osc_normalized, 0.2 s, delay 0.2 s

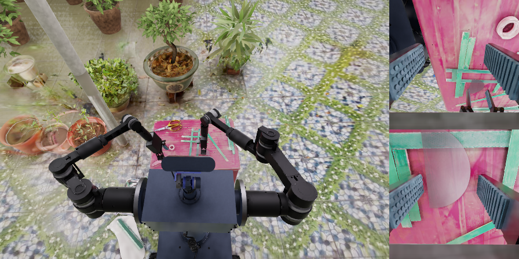R 477 -55 21, 0 -1 -100, 100 -7 0, 62. L 392 188 113, 0 -33 -94, 100 1 0, 68. Camera -198 -40 1317, 54 4 -84, 3 -100 -2

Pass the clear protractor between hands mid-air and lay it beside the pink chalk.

[-0.006, 0.013, -0.011, 0.014, -0.013, 0.014, -0.53, 0.000, 0.000, 0.000, 0.000, 0.000, 0.000, -0.65]
